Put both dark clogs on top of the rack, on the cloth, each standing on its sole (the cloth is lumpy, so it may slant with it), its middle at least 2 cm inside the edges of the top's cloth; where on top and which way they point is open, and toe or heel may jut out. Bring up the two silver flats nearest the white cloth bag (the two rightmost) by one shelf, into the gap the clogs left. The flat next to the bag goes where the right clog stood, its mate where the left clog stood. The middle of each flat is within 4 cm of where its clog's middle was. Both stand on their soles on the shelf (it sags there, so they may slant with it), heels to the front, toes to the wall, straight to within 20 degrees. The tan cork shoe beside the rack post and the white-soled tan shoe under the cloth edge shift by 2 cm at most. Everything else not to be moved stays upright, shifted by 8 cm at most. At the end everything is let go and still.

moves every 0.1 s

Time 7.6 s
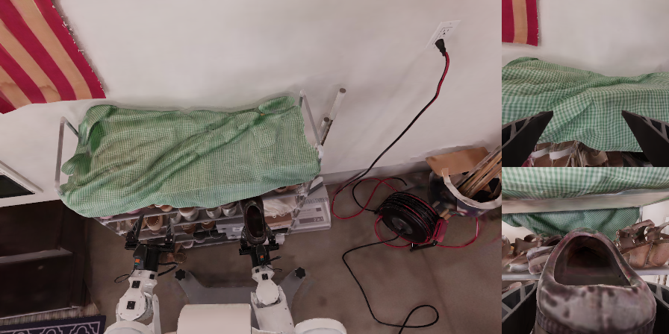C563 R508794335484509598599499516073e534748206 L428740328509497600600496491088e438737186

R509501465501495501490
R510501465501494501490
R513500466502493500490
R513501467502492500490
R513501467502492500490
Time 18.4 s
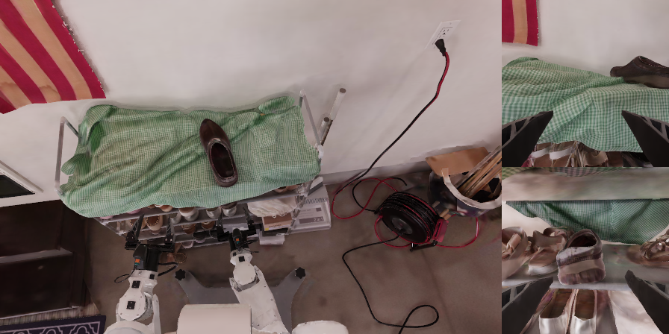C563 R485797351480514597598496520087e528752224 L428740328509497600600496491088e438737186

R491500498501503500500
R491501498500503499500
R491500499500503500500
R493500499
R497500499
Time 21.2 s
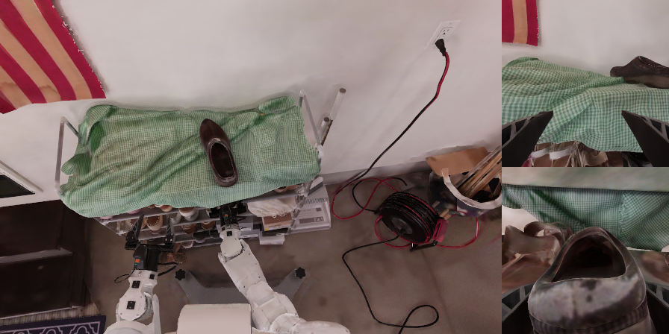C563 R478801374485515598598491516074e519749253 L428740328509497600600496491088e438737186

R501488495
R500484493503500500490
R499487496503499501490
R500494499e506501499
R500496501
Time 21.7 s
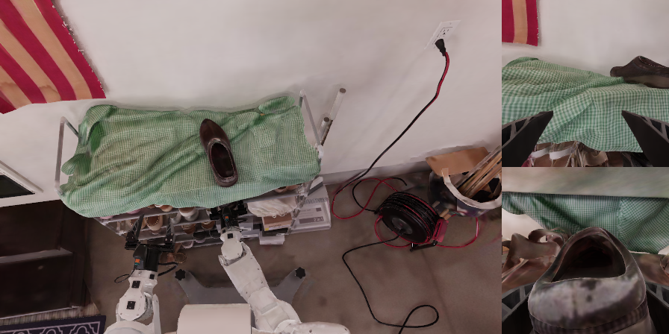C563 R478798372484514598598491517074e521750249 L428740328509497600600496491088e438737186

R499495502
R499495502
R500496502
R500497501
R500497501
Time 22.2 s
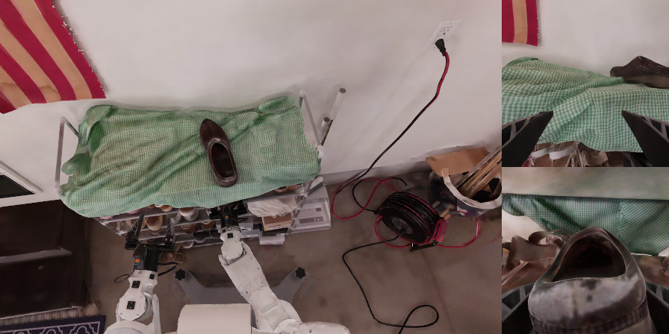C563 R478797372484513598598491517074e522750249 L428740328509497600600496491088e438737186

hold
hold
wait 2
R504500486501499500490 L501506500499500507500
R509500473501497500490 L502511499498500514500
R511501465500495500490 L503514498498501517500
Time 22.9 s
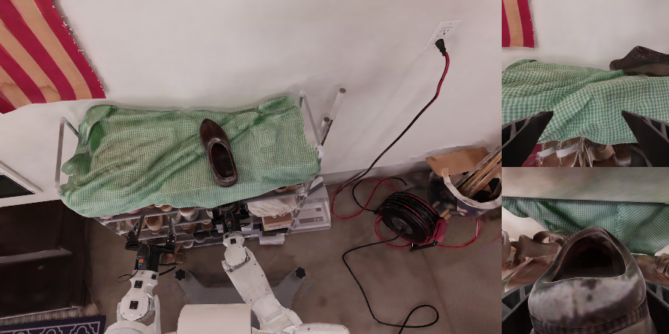C563 R481797366482512598598491520074e526752242 L428743328509500600599510491088e436737186

R510498467501495500490 L504514498498501517500
R511496468502495500490 L503514499498501516500
R512498467501495500490 L504514499498501516500
R514497468501495501490 L503514498498501517500
R514497469501495501490 L504514498498502516500
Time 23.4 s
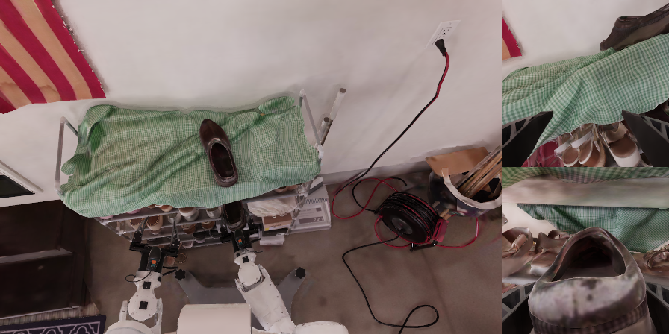C563 R487796349473510596596490528074e538753226 L430750327510507599591539488088e432736185

R516498469501495501490 L504514499498502516500
R517498469501495501490 L504514499498502517500
R518498470502496500490 L503514498498503516500
R518498471502496500490 L503515498498503516500
R518499470501495501490 L503515498498503517500
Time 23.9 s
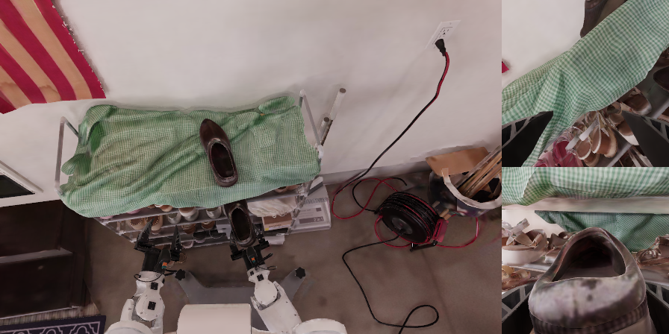C563 R495795334464507593593490536074e550749214 L431757327511513599574565483088e428735185

R520499470501495501490 L504514498498503516500
R519499471502495500490 L503514498498503516500
R519499471502494500490 L503515499498503516500
R519499471501494501490 L503515499498503516500
R520500470501495501490e517485483 L503514499498504516500
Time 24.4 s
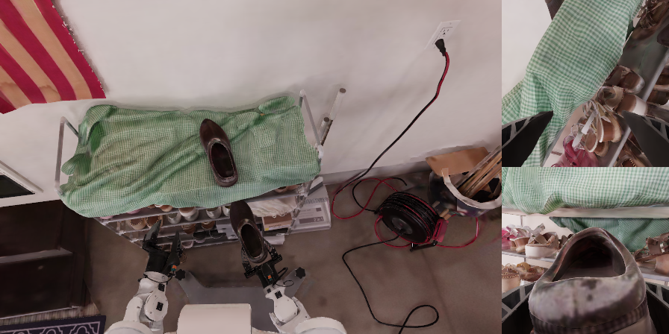C563 R505794319455504589589491545074e562742206 L432764326511520597551583477088e423735186

R519499470502495501490e515485484 L503513499498504516500
R520498471502495501490 L503513499498504516500
R521492474502495501490 L504514498498505516500
R520487475502495501490 L504514498498505516500
R517477482504497502490 L503513499499504515500
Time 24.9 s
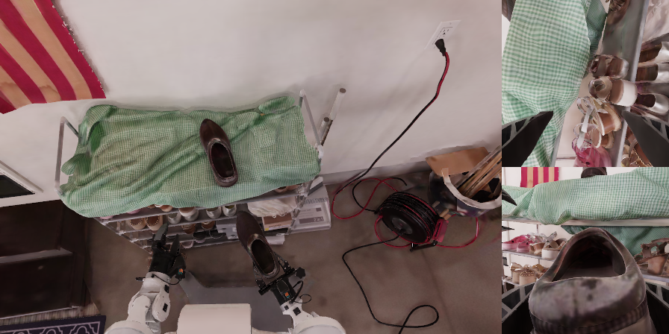C563 R514790305447499585585491552074e571734200 L434770325512527596522593471088e417734187

R515470488504499503490 L504512500499504513500
R512473493504499504490 L503510500499503510500
R510472496504500503490 L503510500498503510500
R509467499504501503490e505487489 L504511501498503510500
R509464500504501504490e504486488 L505511502499504510500
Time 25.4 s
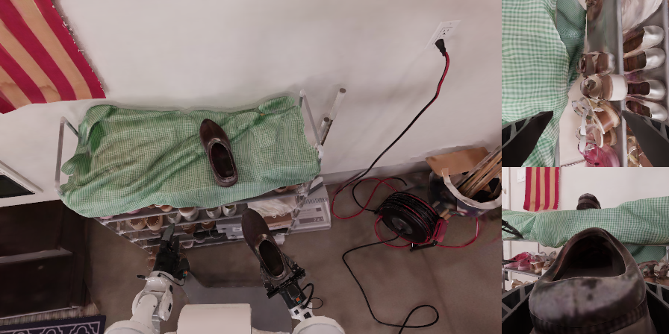C563 R520775302448490584585493552074e577726195 L435775326511532594501595468088e414735190

R509464500505501504490 L505512502499504511500
R508463500505501503490 L505513502498503511500
R509464500504501503490 L506512502498503510500
R509464502504501504490 L507512502499503511500
R509464504504501503490 L507513503498504511500
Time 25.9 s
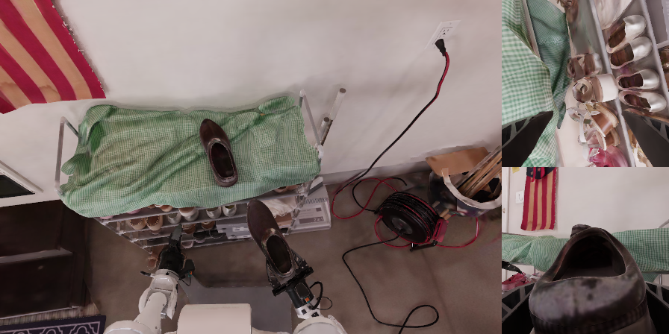C563 R523759302450481584586495550074e581719193 L437780327510536593482593467088e411737193

R508464505504502503490e501488492 L507513503498504510500
R508466509502502502490e499491491 L506512503499504511500
R508466513501503502490 L507515502498504511500
R508467513501503502490 L506513502498504510500
R506470516500503501490 L507514503498504511495
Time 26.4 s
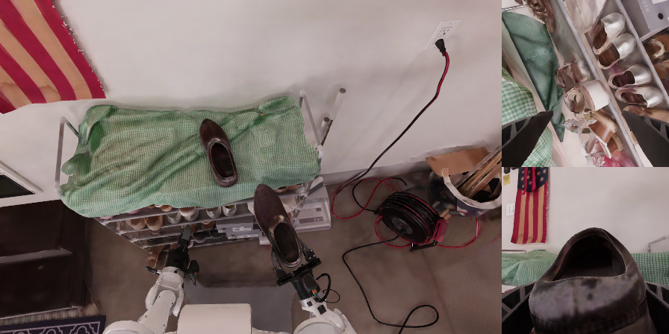C563 R527742307454476586589497546074e583714190 L441787328509541591462586465088e409739198

R506471520499503500490 L508516504498505513495
R504477514 L506512503498504510500
R504479515500503500490e499503501 L506513502498504510500
R505479522498504500490e498506503 L508516503498506514500
R506473527498505501490 L510519504497507515500
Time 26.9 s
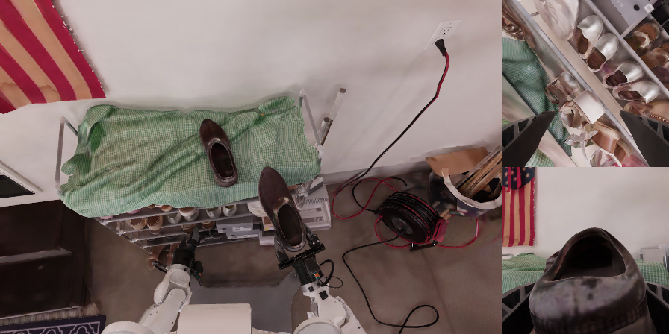C563 R530730319460480590591499540074e585714193 L444795330507546588439572467083e408742204

R505475527498505500490 L510519504497507515500
R503478529498504500490 L510519504497508515500
R502480531498504500490 L509520504496508515500
R501484532497503500490 L509519504496508515500
R500487532497503500490 L510519504497508515500
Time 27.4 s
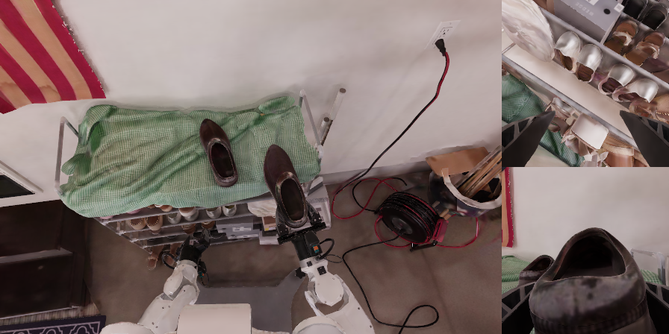C563 R531722334467486594594501533074e587722204 L449804333505553584418550473083e408746213

R500490533497503499490 L509519504497508514495
R500495534497503499490 L509520504496508514495
R499498535497503500490e494523535 L510520510496508514500
R499500535496504500490e490523535 L511521515497508514500
R500500535496504500490 L510520520497508512500
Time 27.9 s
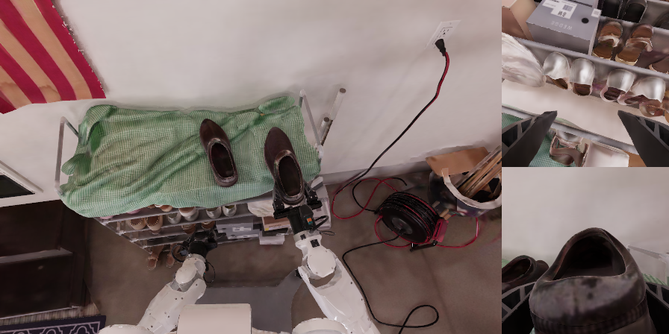C563 R530721352473494596596502527074e585732221 L454814338503560580405526484079e411749224

R499499536496503500490 L510520522496507511500
R499500536496503500490 L508517525497506510500
R499500535496503500490 L509517525497505509500
R500500521498502501490 L504511514498503505500
R500502518498502501490 L505509513499503504500
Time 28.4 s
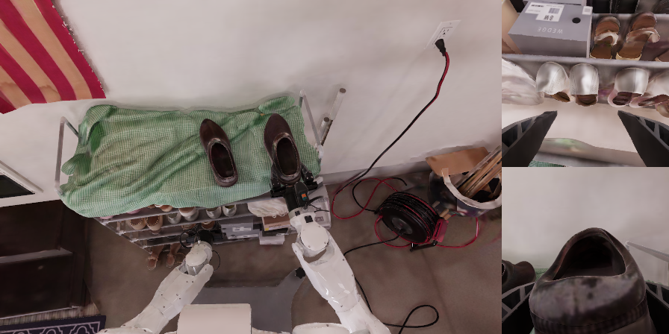C563 R529721366477500597597504523074e580738236 L458822348501564577401512491079e416752237

R500507521497502500490 L505512514498503505500
R500505521498502500490 L506510516498503505500
R500503512 L503506508499502503500
R500505508499501500490 L502505506499502502500
R500508508 L503506507499502502500
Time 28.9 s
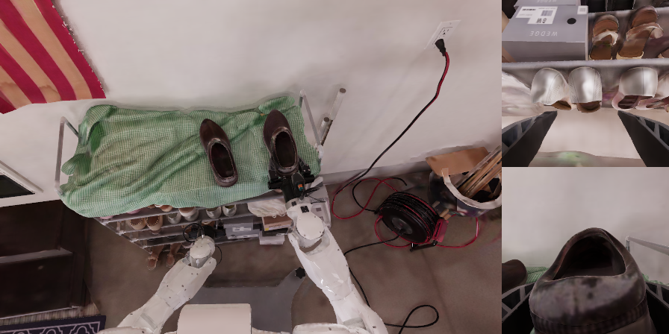C563 R529724373479503598598504521074e577740243 L459826354500566575400505495079e419752243

R500508508498501500490e491505505 L503505509500502503500
R500506507e492505505 L503505506499502503500
R500504506 L502504505
R501505506500501500490 L502503506499501501500
R499506506 L502504505499501502500
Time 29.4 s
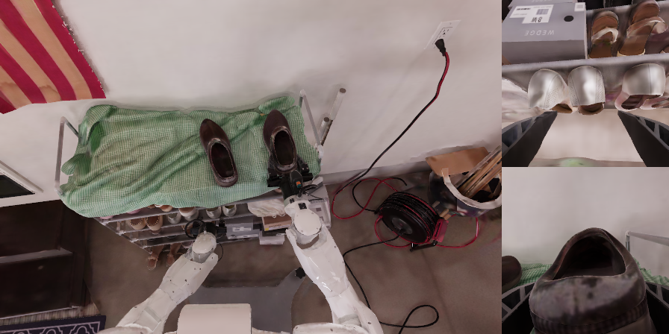C563 R528726376480504598598504520074e575741245 L460828357499567575400502497079e421752247

R499506505499501500490 L503504505
R500505503 L502502502
R501504501
R501504501
R501504501
R501503501
R501503500
R501503500
R501503500
R501502500
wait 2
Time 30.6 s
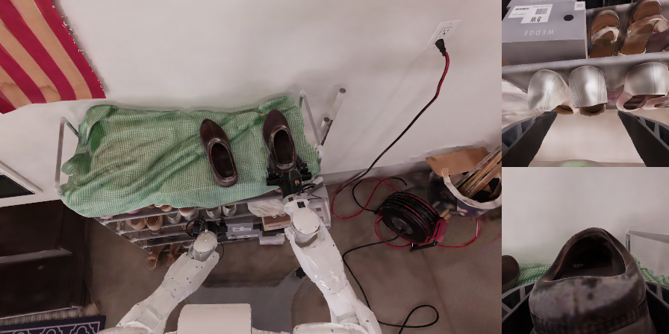C563 R528727377481505598598504519074e574742246 L461828358499567574400501498079e423752250

R500501500499500500515 L500509509500502501500
R500501500499500500515 L501518517
R500500500500500500513 L499521519499501501500
R500497500 L499521517498501500500
R502497488 L498519517
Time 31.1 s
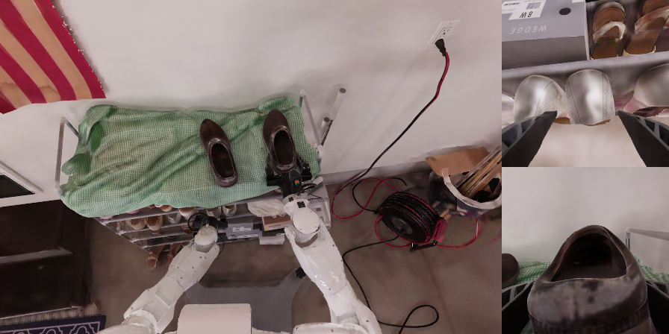C563 R529728377481506598598504519087e574741244 L461836366501567574400501501079e430750259

R504497476 L499517516
R505496470 L500517515
R505495470 L499516515
R505495470 L497510508499500501460
R504496470 L496505500499500501460
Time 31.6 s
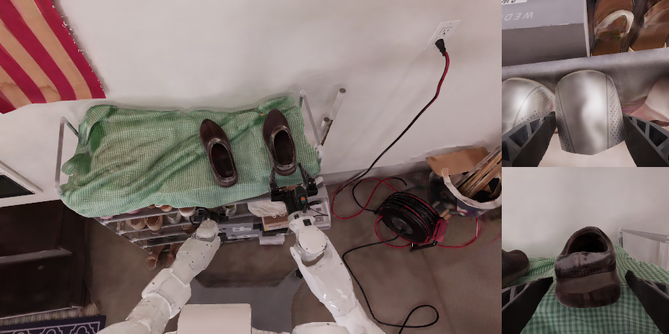C563 R532727362481506598598504519087e579739232 L461842373501567574400500501065e441744271

R504496471 L498503498499500501460
R504496471 L498503498499500501460
R502497482 L498503498499500500460
R502497484e500496483 L498502498500500500460
R503496482e500495480 L498502498
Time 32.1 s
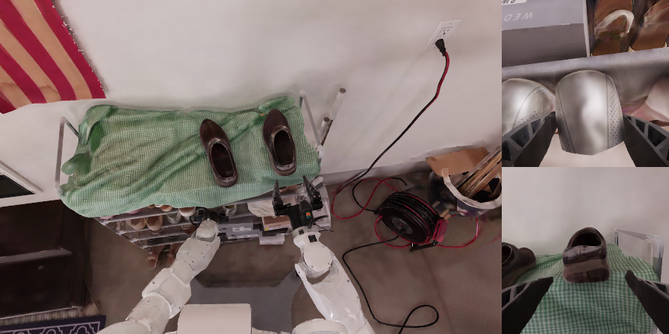C563 R534726352481506598598504518087e582735221 L461842373501567574400500502064e441744271

R501496482 L498503498
R500497489 L498503498
R499498496 L499499497
R499498499 L499495496501499500490
R498498500 L500493495
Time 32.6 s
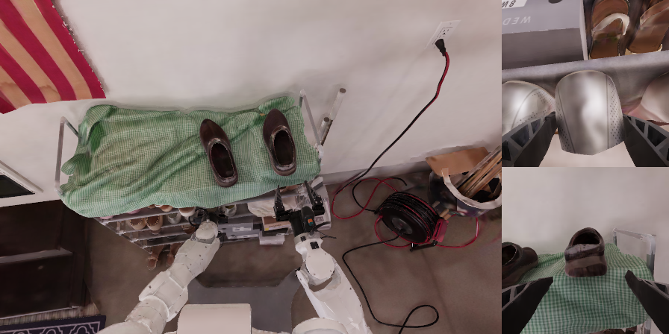C563 R535726348482506598598505518087e582734216 L460842371500567574400500501064e438746269

R498498500 L503491497503500500490
R498498500 L504490499503501499490
R498498500 L503491499503501499490
R498498499 L501491498
R499499499 L503493499
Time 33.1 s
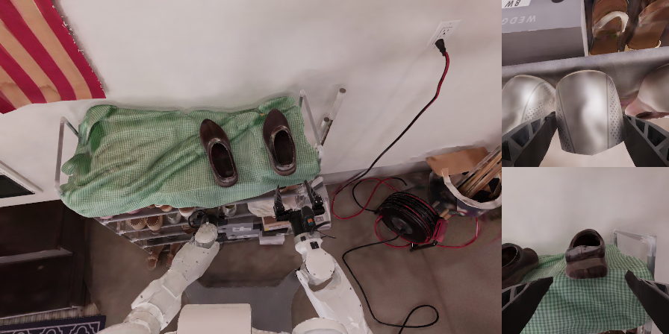C563 R534725348481506598598504519087e582734216 L461839369501565576400500501064e433748264

L503495501
L502497502
L500498501
hold
L501498501
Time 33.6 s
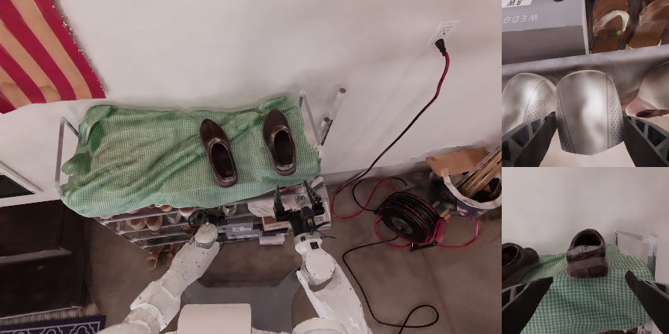C563 R534726347481506598598504519087e582733216 L461838370501565576400500502064e432749262

L501499501
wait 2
L502499487
L504499472501501500490
L504501462500503500490
L505500464500503500490
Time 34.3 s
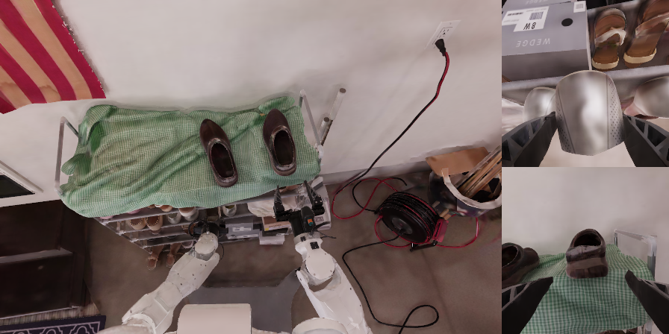C563 R534726347481506598598504519087e582733216 L462838360502564577400500503064e427751255

L504498466501503500490
L505499465501503499490
L502499464500504499490
L502498465500506500490
L499498465500508500490
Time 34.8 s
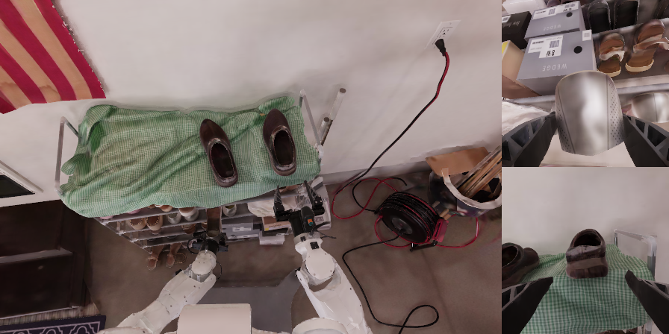C563 R534726347481506598598504519087e582733216 L464837341509563577401500511064e416752241

L499499464500509500490
L497499464501510500490
L498498465501512499490
L495499465500513500490
L495498465500513500490
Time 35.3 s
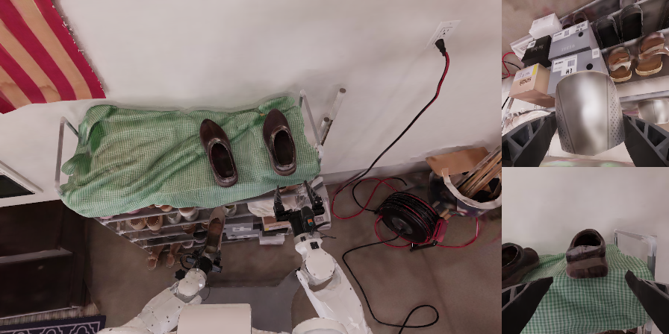C563 R534726347481506598598504519087e582733216 L462836323525563574405500531064e402746232

L497493465501512500490
L497490466501512500490
L500475473501510499490
L501462479501507499490
L506450490502504499490
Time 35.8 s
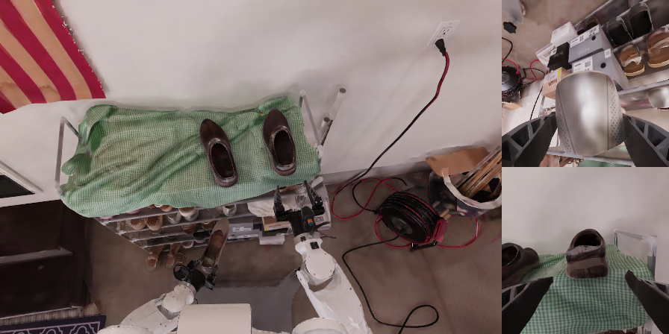C563 R534726347481506598598504519087e582733216 L461825309537562570412500547064e389736226

L507446498
L509444502502500498490
L509444502502500497490
L510451508502498498490
L512456516502495499490
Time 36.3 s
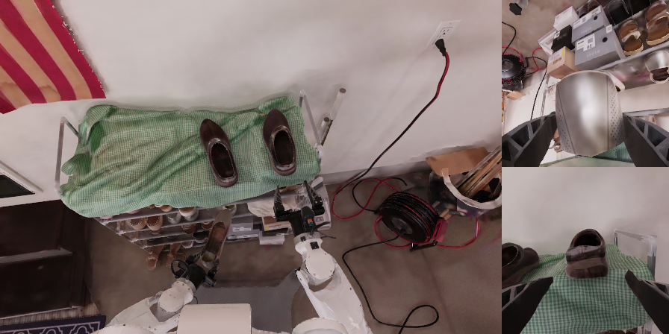C563 R534726347481506598598504519087e582733216 L465799311537559572411500545064e382729225

L515471523501493499490
L517481529501491499490
L516492532501490499490
L515497532501490499490
L513501532500490500490
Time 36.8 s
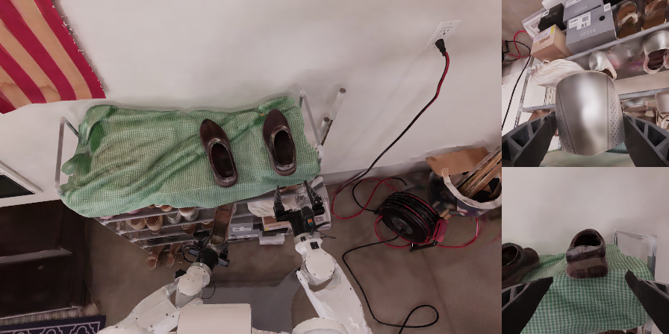C563 R534726347481506598598504519087e582733216 L473793326525558578405501530064e394741229

L514501532500490500490
L513501533500490500490
L511501533499491500490
L508501534499492500490
L506500536500492501490
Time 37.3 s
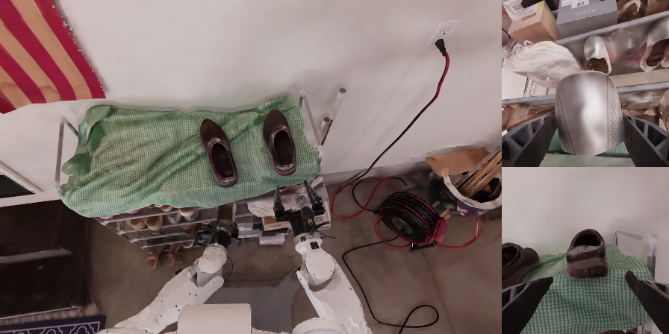C563 R534726347481506598598504519087e582733216 L479793343512558580401501515064e411750237

L504501536499492501490
L503501535499493500490
L499501521499495500490
L499501518499496500490
L500502520499496501490
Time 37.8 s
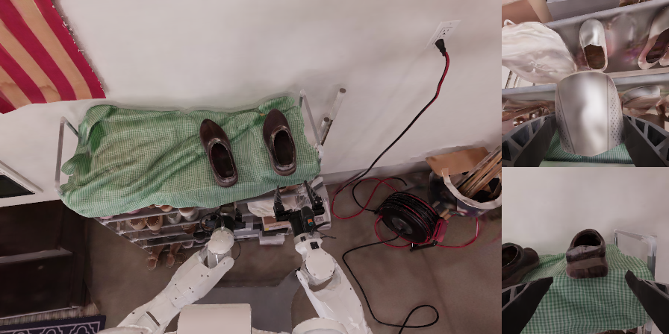C563 R534726347481506598598504519087e582733216 L481793356504559580400501505064e422752246

L500499523500496501490
L500501513
L499504509498499500490
L499507509497499500490
L498506510497499500490
